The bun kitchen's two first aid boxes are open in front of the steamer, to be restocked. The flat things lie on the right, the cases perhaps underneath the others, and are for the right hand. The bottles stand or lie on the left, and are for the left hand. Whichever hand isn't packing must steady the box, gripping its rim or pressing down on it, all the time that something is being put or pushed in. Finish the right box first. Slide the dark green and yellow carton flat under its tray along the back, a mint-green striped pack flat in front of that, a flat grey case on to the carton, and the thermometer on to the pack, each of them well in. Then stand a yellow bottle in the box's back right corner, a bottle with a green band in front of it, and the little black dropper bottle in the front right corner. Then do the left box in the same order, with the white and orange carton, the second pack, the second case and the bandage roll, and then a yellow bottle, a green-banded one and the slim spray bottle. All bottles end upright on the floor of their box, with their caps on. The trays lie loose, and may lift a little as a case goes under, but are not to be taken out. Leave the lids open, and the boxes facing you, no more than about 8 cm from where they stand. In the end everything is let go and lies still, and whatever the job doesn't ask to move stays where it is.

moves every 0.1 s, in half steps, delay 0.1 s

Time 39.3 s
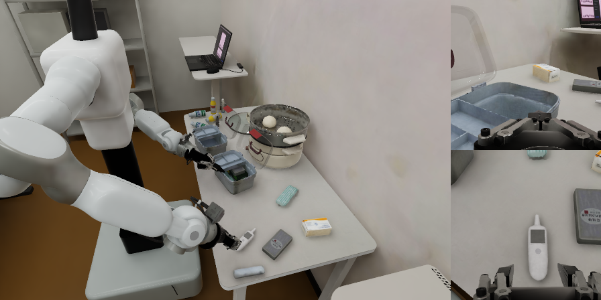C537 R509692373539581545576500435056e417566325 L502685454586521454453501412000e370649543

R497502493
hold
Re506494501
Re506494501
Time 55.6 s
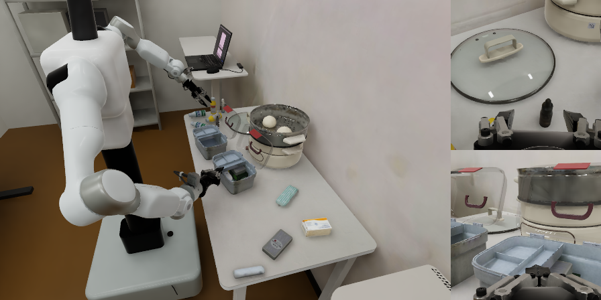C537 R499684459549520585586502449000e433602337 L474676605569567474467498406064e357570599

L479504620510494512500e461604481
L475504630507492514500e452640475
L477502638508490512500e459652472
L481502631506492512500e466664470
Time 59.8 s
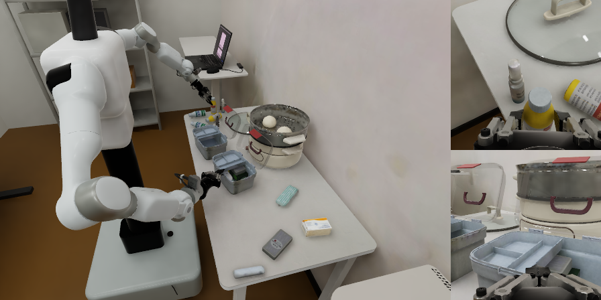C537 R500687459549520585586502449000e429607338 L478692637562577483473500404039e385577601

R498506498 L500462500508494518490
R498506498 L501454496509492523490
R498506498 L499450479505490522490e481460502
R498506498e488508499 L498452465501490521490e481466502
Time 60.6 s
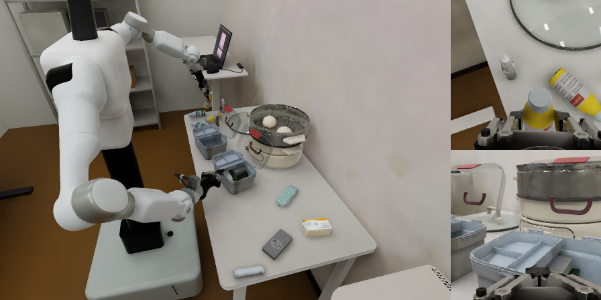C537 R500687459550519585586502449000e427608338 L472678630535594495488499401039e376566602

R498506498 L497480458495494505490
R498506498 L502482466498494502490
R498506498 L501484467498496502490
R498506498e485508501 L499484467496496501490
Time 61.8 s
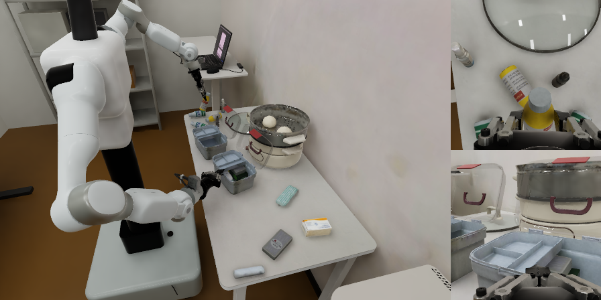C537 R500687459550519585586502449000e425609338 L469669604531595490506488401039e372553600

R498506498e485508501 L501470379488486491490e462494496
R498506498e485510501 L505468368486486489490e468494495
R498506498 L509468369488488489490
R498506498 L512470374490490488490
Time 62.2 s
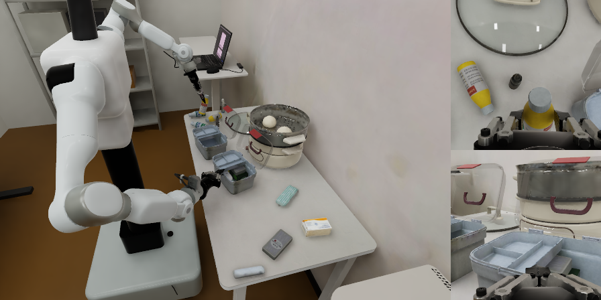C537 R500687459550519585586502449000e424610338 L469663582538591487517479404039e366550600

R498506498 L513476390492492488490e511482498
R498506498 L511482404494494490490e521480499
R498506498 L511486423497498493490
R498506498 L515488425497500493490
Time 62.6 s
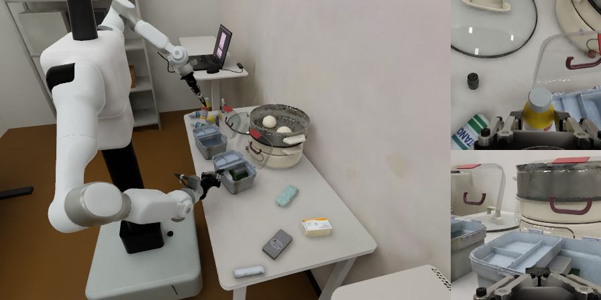C537 R500687459550519585586502449000e423610338 L472659563546588486522473406039e366549599

R498506498e487508501 L522488423500498492490
R498506498e485508501 L523490415500500492490
R498506498 L526492401500504492490
R498506498 L532492394502504490490
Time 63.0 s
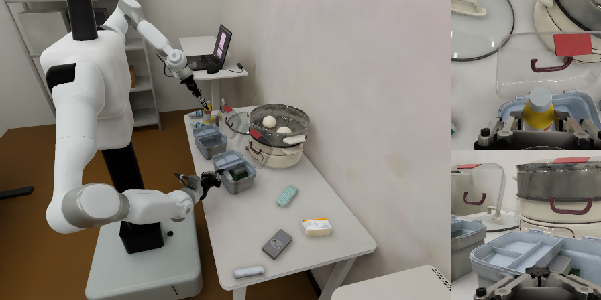C537 R500687459550519585586502449000e422611338 L477657546552584487523471407039e378547599

R498506498 L541496384506506491490
R498506498 L544498377508510492490
R498506498 L553502375512516494490
R498506498 L558508378513518495490e654506428
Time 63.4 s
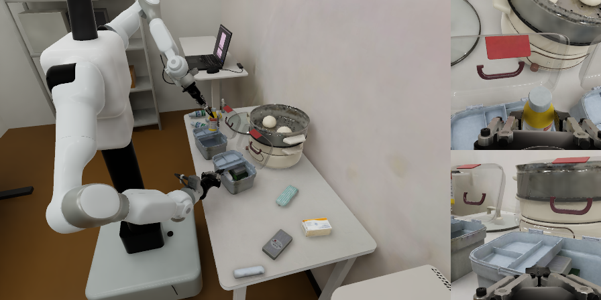C537 R500687459550519585586502449000e422611338 L485656527557581489520474406039e403540594

R498506498 L571510385516520493490e641516419
R498506498e487508501 L573512387515522495490
R498506498e485508501 L577510388515522495490
R498506498 L578512390515522495490
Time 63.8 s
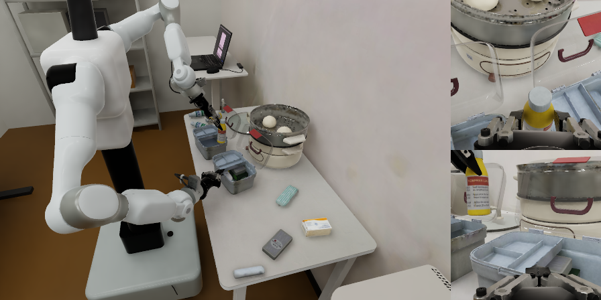C537 R500687459549519585586502449000e421612338 L499659500558581490504486401039e435542574

R498506498 L580516391515520495490
R498506498 L581516393513518495490
R498506498 L574512400510514492490e556552426
R498506498 L568508409507510489490e541564444
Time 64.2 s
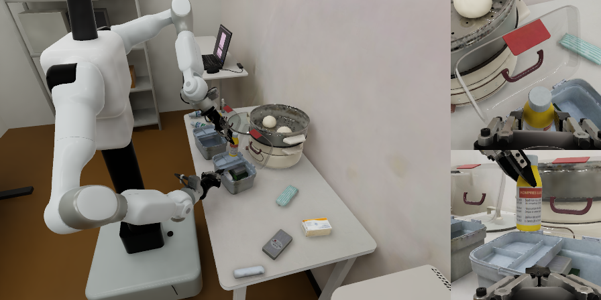C537 R500687459550519585586502449000e420612338 L514663479559580491489497401039e453546553

R498506498 L553508422502508492490
R498506498 L546504432501506494490
R498506498 L535502455501504494490e514544476
R498506498e487508501 L524500466e507550495
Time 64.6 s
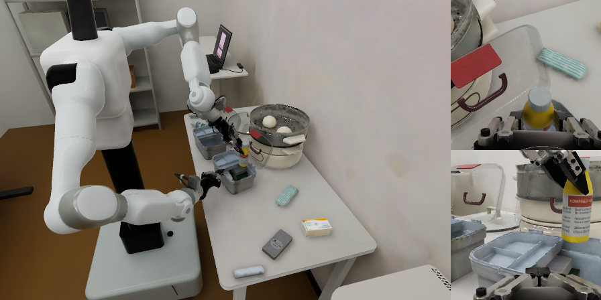C537 R500687459550519585586502449000e420612338 L524664464562578490484500401039e459555543

R498506498e487508501 L512502484
R498506498 L508496492
R498506498 L505496497
R498506498 L503496497
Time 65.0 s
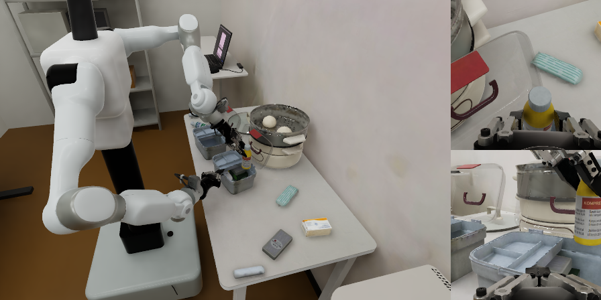C537 R500687459550519585586502449000e418613338 L525665461563577490484500401039e460560543

R498506498 L503496497
R498506498 L503496497
R498506498 L503498497
R498506498
R498506498
R498506498
R498506498
R498506498
R498506498
R498506498 L500512498
R498506498 L500524498
R498506498 L500542498
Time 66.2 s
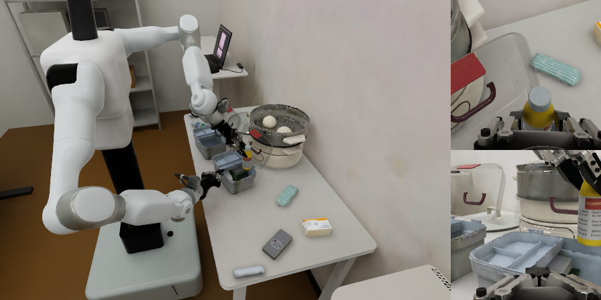C537 R500687459550519585586502449000e418613338 L526666460563577489483500401039e460562543

R498506498 L502552498e499566504
R498506498 L502558498e497574503
R498506498 L500562500
R498506498 L504554499
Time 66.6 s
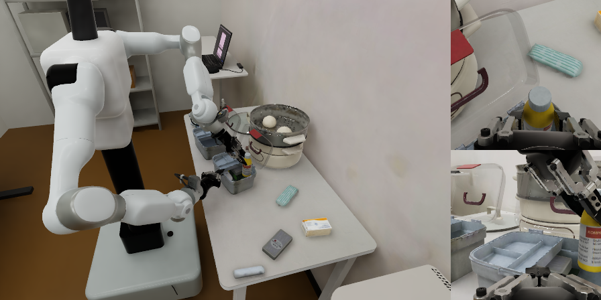C537 R500687459550519585586502449000e418613338 L526676459563577489483500401039e460572542

R498506498 L504548499
R498506498e489508502 L505540503
R498506498e487508503 L505534503e497532497
R498506498 L503528503e497530497
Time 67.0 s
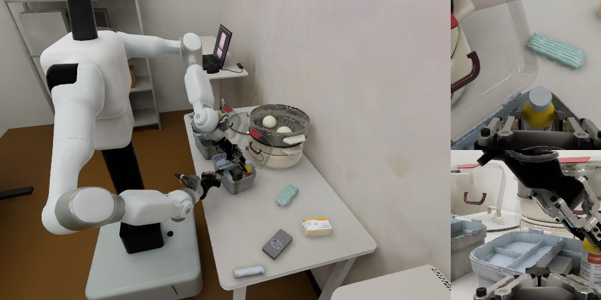C537 R500687459549519585586502449000e418614338 L527685459563577489483500401039e460578539

R498506498 L502526502
R498506498 L503520503
R498506498 L502518500
R498506498 L500510502502500500514
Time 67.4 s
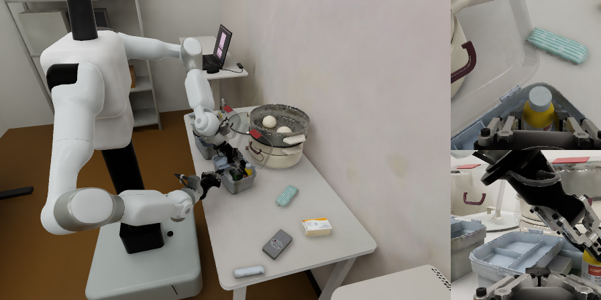C537 R500687459550519585586502449000e417614339 L528689459563577489483500401039e460582539

R498506498 L502504502502500500508
R498506498 L502502502500500500505
R498506498
R498506498 L499502504
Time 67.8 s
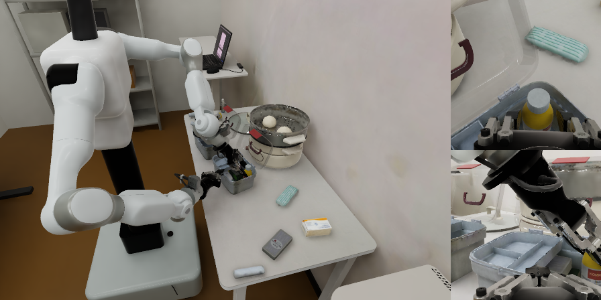C537 R500687459550519585586502449000e417614339 L528690458563577489483500401047e460583538

R498506498 L499502504
R498506498
R498506498
R498506498
R498506498
R498506498
R498506498
R498506498
R498506498
R498506498
R498506498 L496484501
R498506498 L491470502
R498506498 L488450499
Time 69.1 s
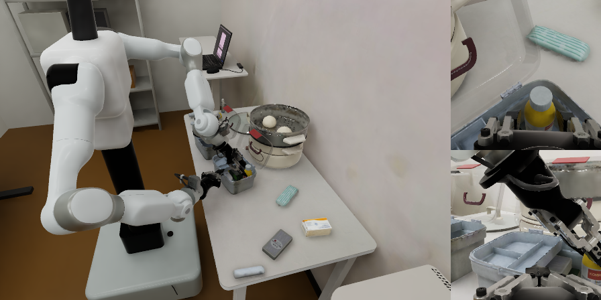C537 R500687459550519585586502449000e417614339 L527689459563577490483500401047e460582539

R498506498 L484442498
R498506498 L480426498
R498506498 L476418499
R498506498 L464440533498498498500
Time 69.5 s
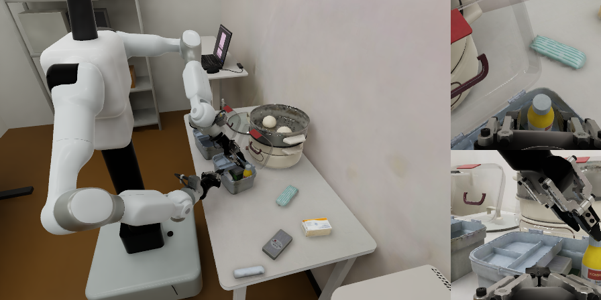C537 R500687459550519585586502449000e417614339 L524677460563577490484500401047e459575545

R498506498 L450470569497496497500e465490580
R498506498 L437496597498494498500e452498596
R498506498e489508502 L432502600497492497500
R498506498e489508504 L430506601496492499500
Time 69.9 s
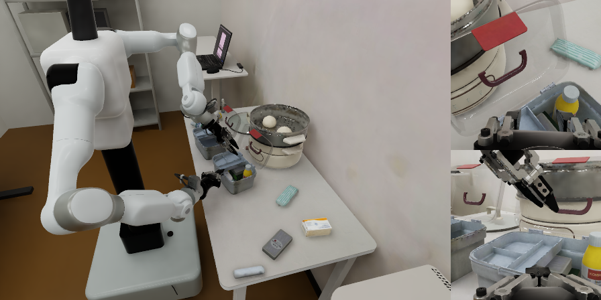C537 R500687459549519585586502449000e417614339 L514671476565575492489499401047e451571560

R498506498 L433504606497492497500
R498504498 L435504604497492497505
R497500497 L432506603497492497505
R497500497 L435504604495492497506
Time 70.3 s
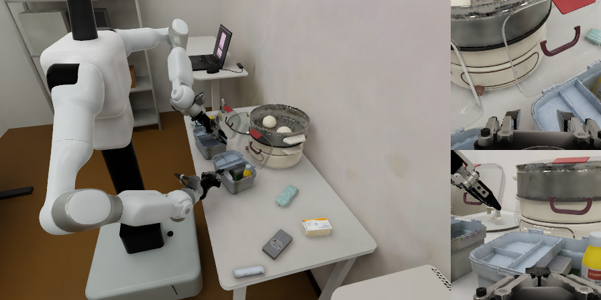C537 R500687459550519585586502449000e415615339 L501672499568573495495497400049e437569578

R497502497 L433508606494492499500
L438508609497490497505
L438508609497490497500
L437508609497490497506
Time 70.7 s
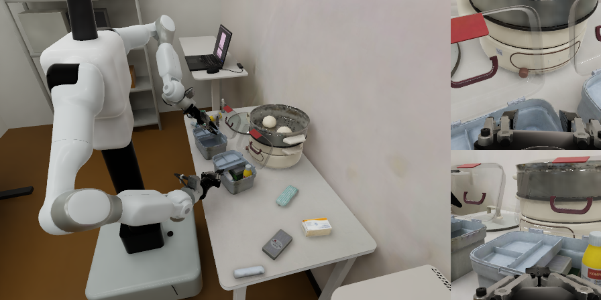C537 R500687459550520585586502449000e415615339 L489674521570571497502494400055e415567593

L438510609497490497500
L439512607497490497506
L440512610497490497500
L443514608498490498500
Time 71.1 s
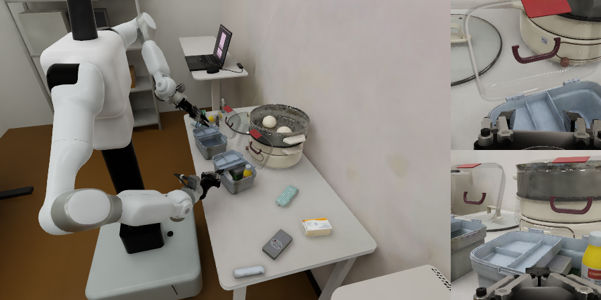C537 R500687459550520585586502449000e415615339 L476675543572569499508490401061e385566601

L449516609498488498500
L450518604498490498500
L451518606499490496500
L449520609499488496500
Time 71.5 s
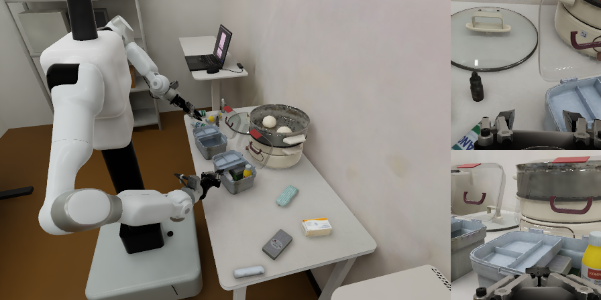C537 R500687459550520585586502449000e415615339 L466678561573568502513488402062e356569599

L447520617498488498500
L443526618498488498500
L442526622500488498500
L440528620500488498500e448516468
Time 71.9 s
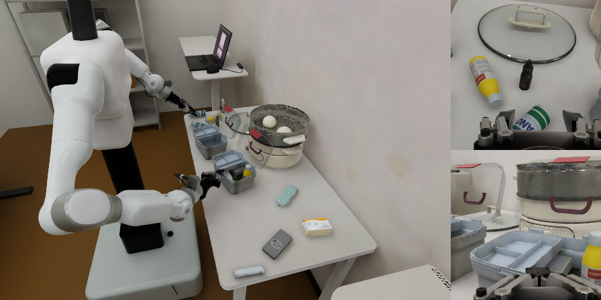C537 R500687459550520585586502449000e415615339 L454683585575566506521485403062e334573590

L442528622500488498500e459520472
L446528613498490498500
L452524604500490498500
L458522587500490498500
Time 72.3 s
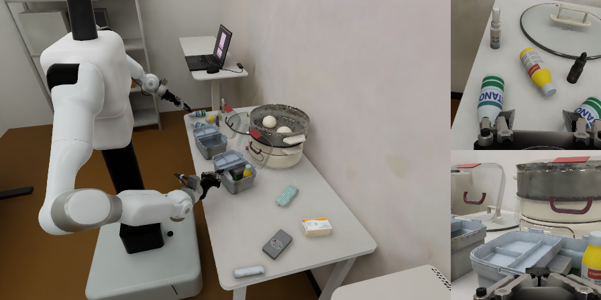C537 R500687459550520585586502449000e415615339 L444688604576564509526483405062e327575586

L466518570500494498500
L476512552
L483508539500496500500e497510495
L496502520e495510495
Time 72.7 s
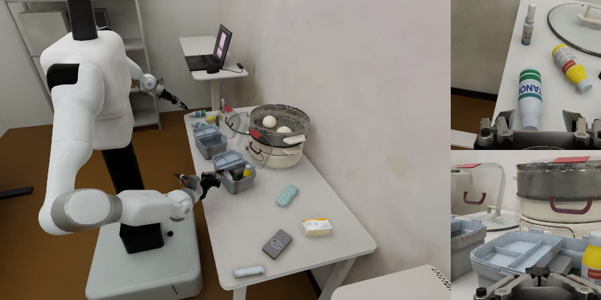C537 R500687459550520585586502449000e415615339 L436691618576564513530483406062e327576585

L498502508
hold
hold
hold
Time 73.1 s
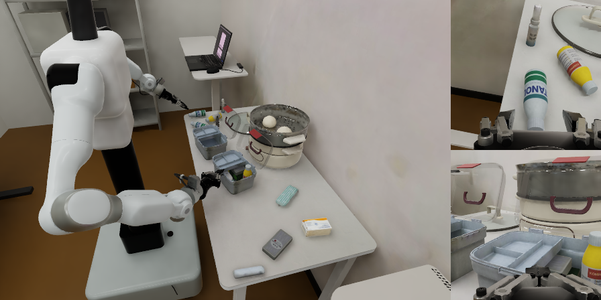C537 R500687459550520585586502449000e415615339 L436692621576563514531483407062e327577585

L506512501
L512526503
L527538506
L537546510
L537542510
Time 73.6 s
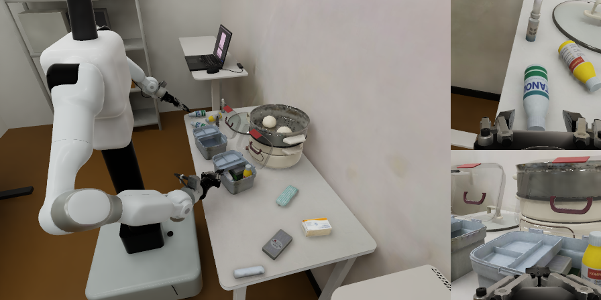C537 R500687459550520585586502449000e415615339 L440698621576563513531482406062e332580588

L532536511
L524524510
L517516506
L507508504500498500464
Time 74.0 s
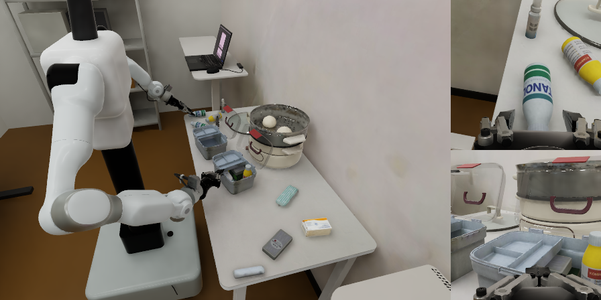C537 R500687459550520585586502449000e415615339 L446704622576563513531483406062e339586591

L502504502500498500464
L500500502500500500474
L500500502500500500489
L500500502500500500489
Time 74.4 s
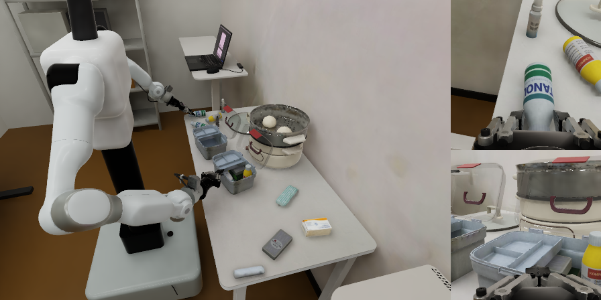C537 R500687459550520585586502449000e415615339 L446705623576563514531483407038e339587590

L500500502500500500489
L500494502505506497490
R500504500 L502486500509512496490
R500506500 L502474500518522492490
R500506500 L506462501523530489490
R500506500 L509452498526536485490
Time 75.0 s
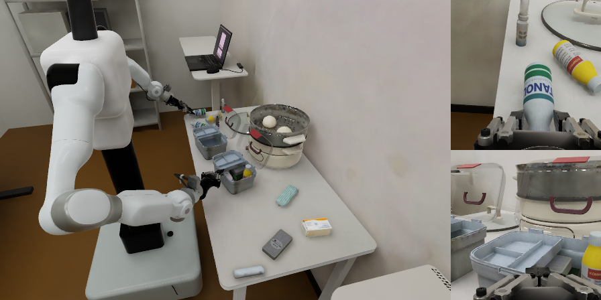C537 R500687459550520585586502449000e415615339 L446702622580560511522489403038e339586591

R500506500 L513442495529540482490
R500506498 L518436486530542478490
R500506498 L522436476528542478490
R500506498 L526436465528542478490e482518488
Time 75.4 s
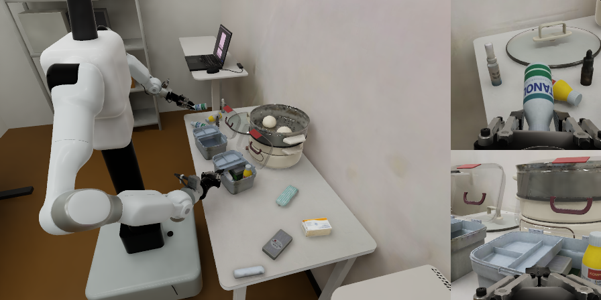C537 R500687459550519585586502449000e415615339 L450689619589546495489510401038e341582592

R500506498 L532432458528542476490e475532482
R500506498e491506502 L539430453525538473490
R500506498e491506502 L543434446526536475490
R500506498 L541442435528534478490e484532482
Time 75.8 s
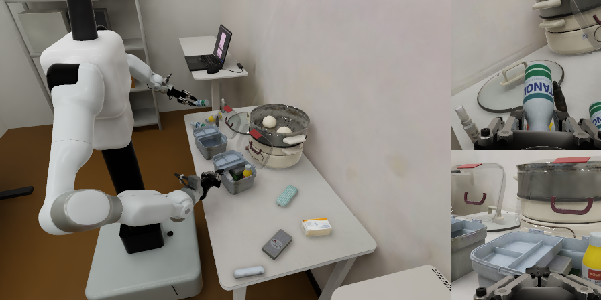C537 R500687459549519585586502449000e415615339 L455677609590535475463533413038e338586590

R500506498 L541446425527534479490e477548474
R500506498 L546444422528532478490
R500506498 L550444415530534478490
R500506498 L548450404533534479490e494538482
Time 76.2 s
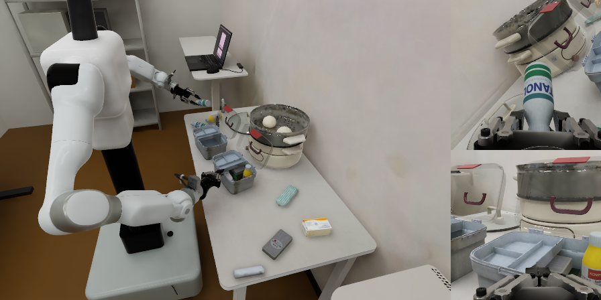C537 R500687459549519585586502449000e414616339 L461670596587531461451553431038e336591587

R500506498 L545454399535534479490e494540480
R500506498 L548458396537532482490
R500506498 L549464392538532484490
R500506498 L547470383540532485490
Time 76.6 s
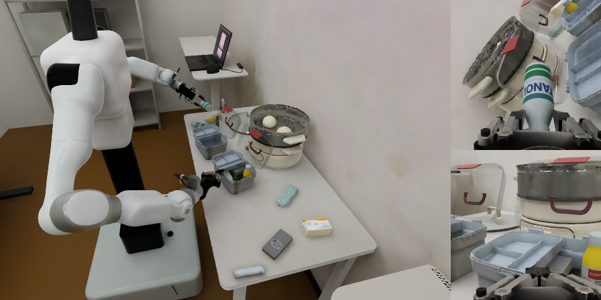C537 R500687459549519585586502449000e414616339 L471663573578534448444576466038e336598585

R500506498 L544476379542532485490
R500506498 L543482372544532485490e536494522
R500506498 L543484372546530486490e549486529
R500506498 L538490369546532488490
